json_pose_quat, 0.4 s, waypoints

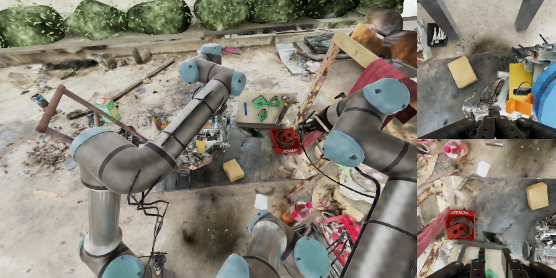R 375 -362 419, 48 0 -88, -2 100 -1, 25. L 569 -39 320, -19 -1 -98, 13 99 -3, 0. Camera -43 26 924, 63 -4 -77, -8 -100 -2
{"right": {"position": [0.375, -0.362, 0.419], "rotation": [0.248, -0.010, 0.969, 0.000], "gripper": 0.025}, "left": {"position": [0.569, -0.039, 0.320], "rotation": [0.096, -0.065, -0.993, 0.011], "gripper": 0.000}}

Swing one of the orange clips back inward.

{"right": {"rotation": [0.248, -0.009, 0.969, 0.000]}, "left": {"position": [0.559, -0.036, 0.293], "rotation": [0.097, -0.065, -0.993, 0.012]}}
